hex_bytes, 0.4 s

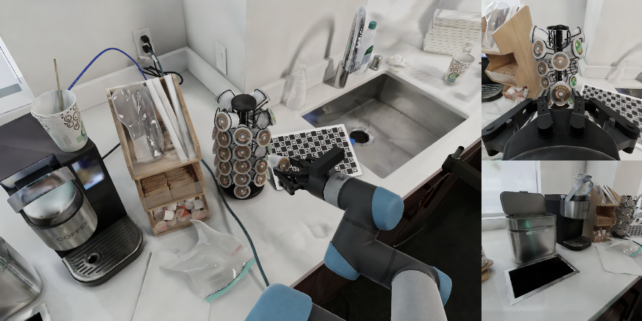R 116 666 572, -60 37 71, 77 0 64, 45. Camera 886, 0 75 67, 100 0 0

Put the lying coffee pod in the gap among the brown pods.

81F7F8928800800800B42
